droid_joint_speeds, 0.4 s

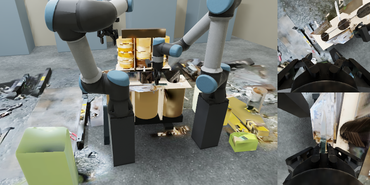R joints -145 -89 138 -139 -90 -49, 223 10 55, 0 0 -100, 99 -10 0, 21. L joints -203 -117 116 -89 -89 17, 331 321 316, 2 0 -100, -64 -77 -1, 85. Camera -962 444 653, 85 -22 -48, -25 -97 0

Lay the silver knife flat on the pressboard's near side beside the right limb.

[-0.55, -0.42, 0.29, 0.12, 0.00, -0.55, 1.00, 0.00, 0.00, 0.00, 0.00, 0.00, 0.00, 0.00]
